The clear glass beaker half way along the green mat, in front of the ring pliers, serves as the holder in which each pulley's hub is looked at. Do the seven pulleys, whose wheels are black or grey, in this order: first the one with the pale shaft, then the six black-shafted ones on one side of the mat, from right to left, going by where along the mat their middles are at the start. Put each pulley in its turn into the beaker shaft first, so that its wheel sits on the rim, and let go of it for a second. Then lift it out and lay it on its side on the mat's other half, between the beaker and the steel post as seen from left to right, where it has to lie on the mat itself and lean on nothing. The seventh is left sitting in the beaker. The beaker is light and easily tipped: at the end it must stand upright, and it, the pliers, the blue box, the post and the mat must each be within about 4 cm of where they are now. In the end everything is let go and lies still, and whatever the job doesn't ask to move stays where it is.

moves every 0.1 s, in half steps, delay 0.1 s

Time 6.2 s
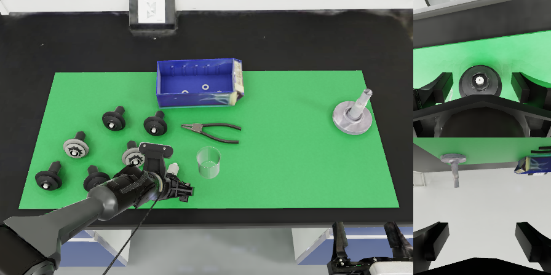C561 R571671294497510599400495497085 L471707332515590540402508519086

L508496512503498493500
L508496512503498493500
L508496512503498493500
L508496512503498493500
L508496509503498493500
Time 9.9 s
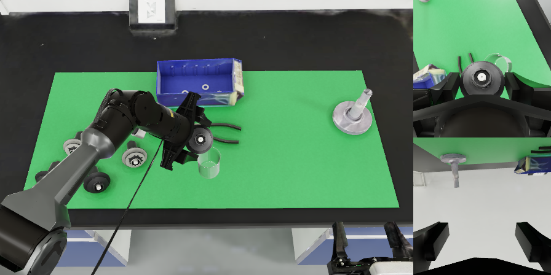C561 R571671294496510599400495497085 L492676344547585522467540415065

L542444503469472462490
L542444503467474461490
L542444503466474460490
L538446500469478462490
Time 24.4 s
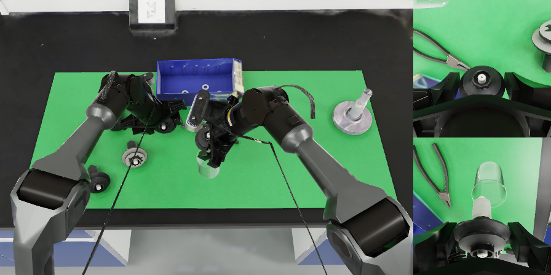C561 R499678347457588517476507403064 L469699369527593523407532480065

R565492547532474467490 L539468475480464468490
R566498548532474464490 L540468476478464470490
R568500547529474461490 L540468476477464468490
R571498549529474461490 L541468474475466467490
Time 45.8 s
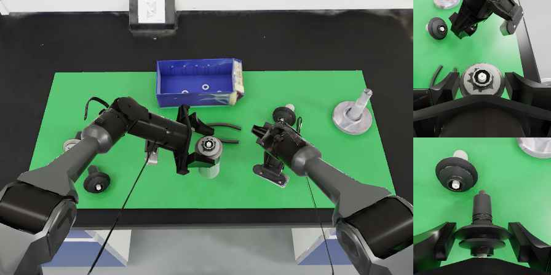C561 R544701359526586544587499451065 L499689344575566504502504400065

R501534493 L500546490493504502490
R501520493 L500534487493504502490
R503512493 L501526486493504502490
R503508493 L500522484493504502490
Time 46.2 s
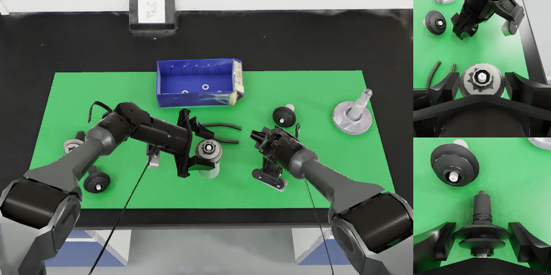C561 R544704359525586545588500452065 L499692344574567504502504400065

R505506491 L500522484492504501490
R505506491 L500522484492504501490
R505506491497502500517 L500520484492504501490
R503506493497502500517 L500518484493504502490
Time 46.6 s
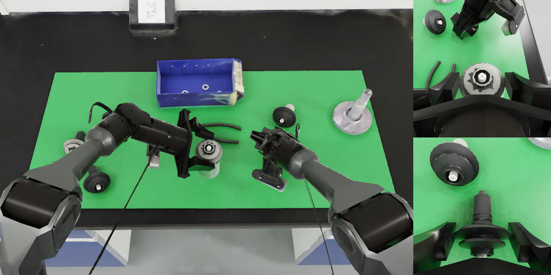C561 R544705358525586544588499452067 L499693344574567504502503400065

R504502495497502500514 L500510487
R504502495 L502504491
R503502497 L501502493
R503502497 L501502496
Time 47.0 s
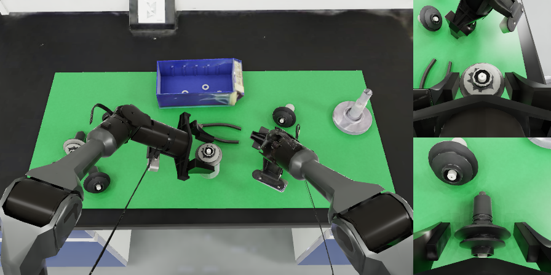C561 R544705358525586544588499452081 L499694343574567502501501400065

hold
L501500498500500500517
L501500498500500500517
L501500498500500500514
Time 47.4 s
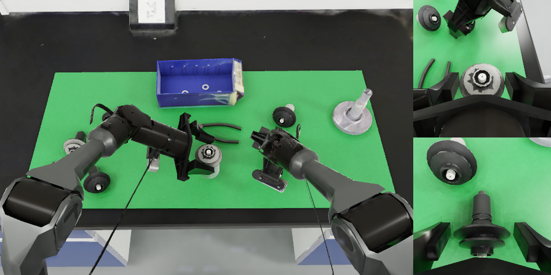C561 R544705358525587544587500451081 L499694342574567501501501400080

hold
hold
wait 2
R496484492 L489486501
R491470482 L476472504
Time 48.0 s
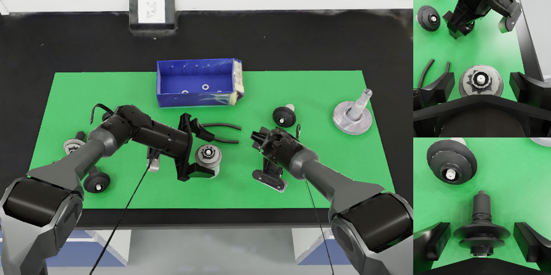C561 R544705358524587544587500451081 L499694342574567501500501400081

R484458472498506506500 L460460509509502505500
R475456464497512513500 L445456517519508508500
R472474465494520521500 L439472528530514514500
R471488472491526527500 L441490532536522516500
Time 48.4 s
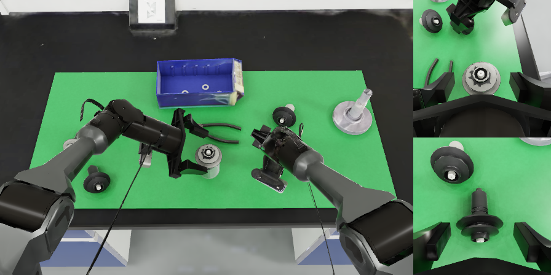C561 R543698354522589541584504446081 L493688343573569502497507400081

R470498476492528529500 L443502536541526520500
R466500478492530532500 L443508536542526521500
R467500481491532534500 L440512539542526521500
R464498484491532534500 L440514539541526523500
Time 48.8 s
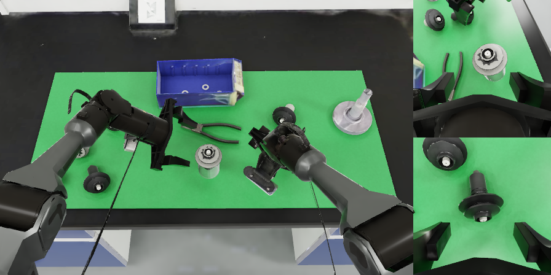C561 R539699350514593533573513433081 L484689348566574506480526406081

R463496485491532534500 L438512542542528524500
R460496486490532535500 L438514542541528526500
R457494486490532535500 L435516542540530527500
R454492486488532537500 L434518544539530529500
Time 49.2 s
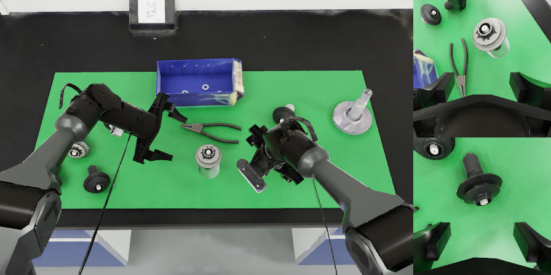C561 R535699347503597525559519421081 L475689353560579512461541418081

R452488489488532537500 L431518544539530529500
R451486491488532537500 L431516544537530530500
R449484493487532538500 L428514545537530530500
R448482491487532538500 L427514546538530533500
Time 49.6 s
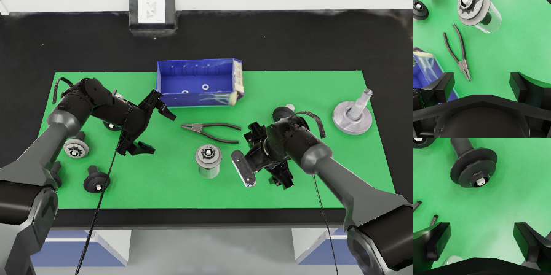C561 R530698344491598519542521412081 L466691358551584516442548434081

R445478492486532540500 L424512546538532533500
R443476495486532540500 L421510547536532535500
R443472498486532540500 L420508548536532535500
R442468499486532540500 L418508547535532536500
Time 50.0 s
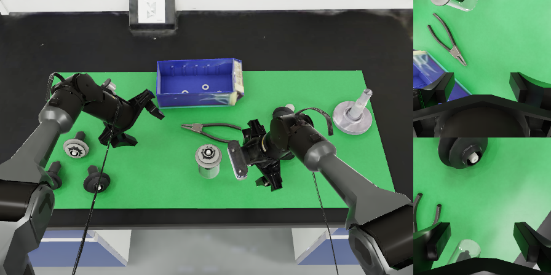C561 R524696343477596515525521405081 L456692363543588520424547455081

R442466499484532541500 L415506547532534536500
R440464501483532543500 L414504549534534538500
R442460502483532543500 L413502548533534539500
R441456503482532545500 L413500548531534541500
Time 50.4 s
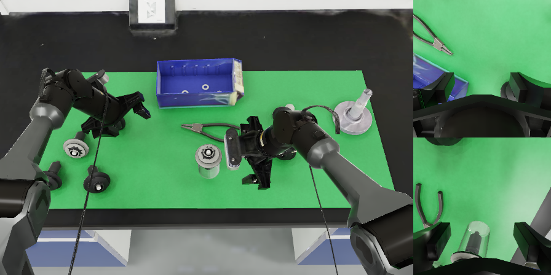C561 R517693342463592512507516402081 L446692367534591524411539477081

R453464504486524533500 L433498541525522530500
R457464506488522531500 L437496539523520529500
R459464506488520531500 L439496538521520528500
R457462506486520533500 L437496539523522529500
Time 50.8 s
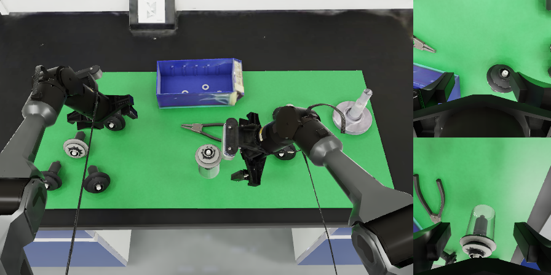C561 R514690343454588512497512401081 L439692370528592527405531490081

R462468505489518527500 L447496534520516524500
R465470505490516525500 L451494532518512522500
R468472505491514524500 L452492534518510522500
R468472505491514524500 L452492534519510521500
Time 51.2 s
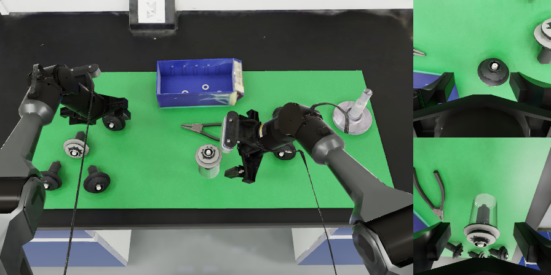C561 R511687343448584512490508401081 L434692371523593528403523501081

R468470505491514524500 L455492533518510519500
R469470506491514524500 L455492533518510519500
R469470506491514524500 L457490534518510519500
R469468506490514522500 L457490534518508519500
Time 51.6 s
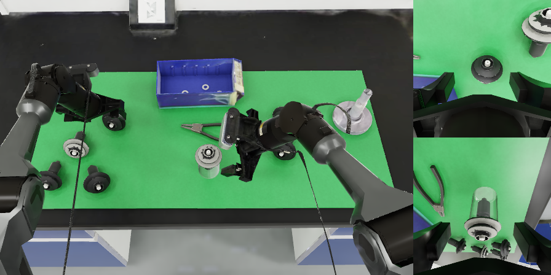C561 R509686343444582512486505401081 L431692372520594528402519508081

R472472506492512519500 L462490531517506517500
R475476506493510518500 L466492529514504514500
R477480502495508516500 L470492530516502513500
R477480502495508516500 L472492529514500511500
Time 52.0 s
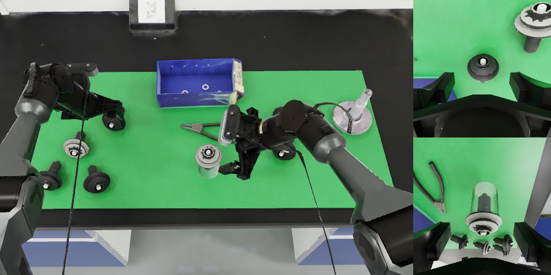C561 R509685343442581512484503401081 L430692373519594529402517510081

R479482504494508513500 L472492529514500511500
R479482504494506513500 L472492529514500511500
R482484503496506512500 L477492525512500510500
R486490501497504510500 L485494519511500506500
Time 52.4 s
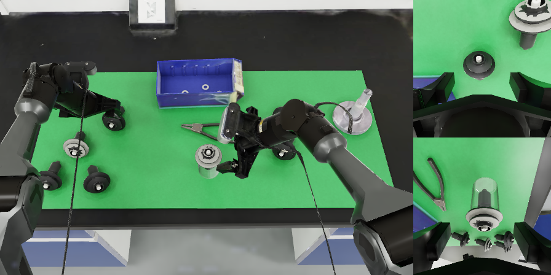C561 R507683344440579513482502402081 L428692374517593531402514511081

R492496501498502506500 L492496509506500502500
L498498506
hold
hold
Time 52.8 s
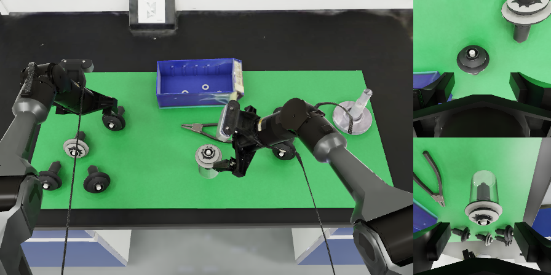C561 R506682344438577512480500402081 L426691376515593535401512511081

hold
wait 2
R490512500 L514512496
R480524499 L525524494
R467542499498498499500 L535550495
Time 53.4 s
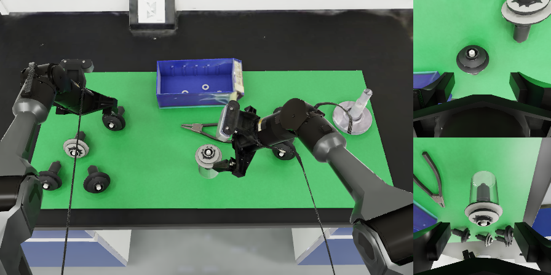C561 R505684344438577512480499402081 L427693376515593535401511511081

R458556502 L540568499
R467544499 L530554501
R472538500 L521552506
R473534501 L514550511
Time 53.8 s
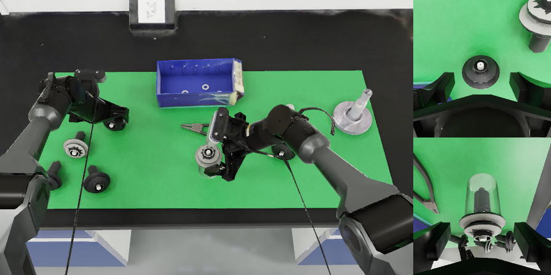C561 R500691344438578511481498402081 L431701376515593535401511512081

R476530501 L512542510
R480526499 L512534507
R487512497 L510518503
R491504495 L508508499
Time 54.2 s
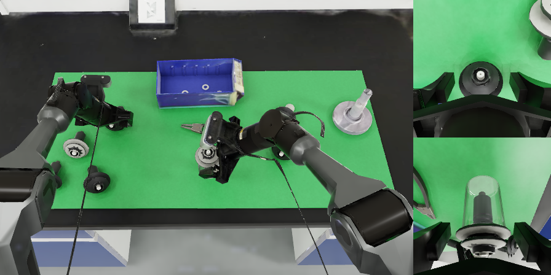C561 R498696345438578511480498402081 L432707378514593535401511512081

R494500495 L507502498
R494498495 L506500499
R494498495 L507500498
R495500493 L507500498
